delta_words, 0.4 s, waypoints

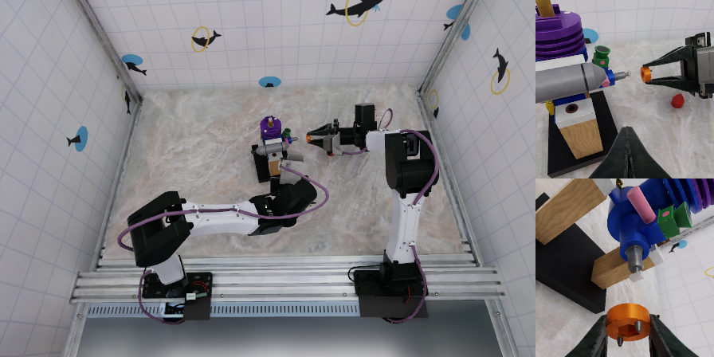R 107 840 625, -98 17 11, -8 -83 54, 27. L 37 765 464, 14 29 95, 99 -1 -14, 0. Camera 945, -4 87 49, 100 4 0

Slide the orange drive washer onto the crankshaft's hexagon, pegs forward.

R left 8 up 12 near 3 tipaway 5 ccw 4 tipleft 3 close 7 L left 1 down 1 tipaway 0
